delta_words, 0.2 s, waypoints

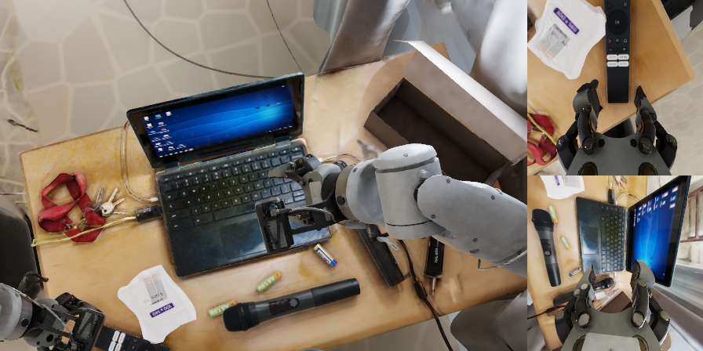R 33 876 195, -59 79 16, -25 -37 89, 66. L -314 1078 -14, 50 85 -15, -30 1 -95, 59. Camera 1104, 0 97 25, 100 0 0

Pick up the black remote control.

R right 0 tipaway 0 close 1 L left 1 down 6 near 1 tipaway 0 close 5
